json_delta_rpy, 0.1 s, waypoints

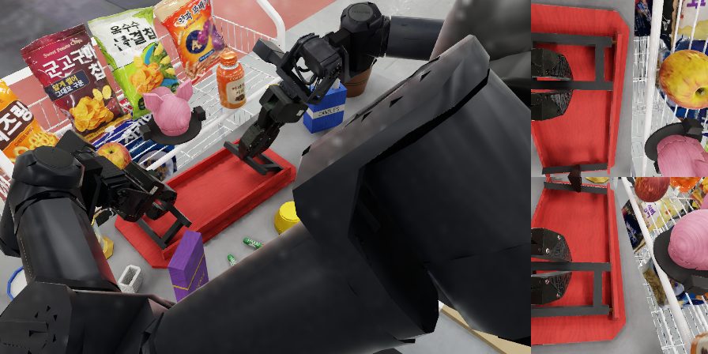R 473 -121 53, 33 46 -82, -12 -85 -52, 12. L 502 75 50, 18 -53 -83, -13 -84 52, 13. Camera -13 426 726, 44 -55 -71, -78 -62 0

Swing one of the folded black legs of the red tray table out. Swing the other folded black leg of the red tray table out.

{"right": {"position": {"x": 0.3, "y": -5.8, "z": 5.8}, "rotation": {"roll": 8.6, "pitch": -1.0, "yaw": -0.1}, "grip": 0.00}, "left": {"position": {"x": 1.9, "y": 7.6, "z": 6.9}, "rotation": {"roll": -8.0, "pitch": 1.1, "yaw": 0.3}, "grip": 0.00}}
